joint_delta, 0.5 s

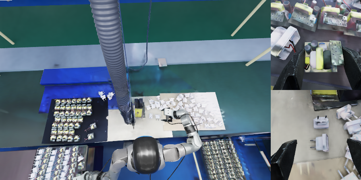R joints -19 -66 13 -3 27 15 73, 250 -171 107, 11 70 -70, 99 -17 -1, 69. L joints 32 21 50 44 -65 -1 4, -155 496 -67, -11 78 -61, 99 16 3, 46. Camera 67 52 1064, 39 -3 -92, -6 -100 0

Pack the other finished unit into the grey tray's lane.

R500500500500500500500501 L508501496493509507506455
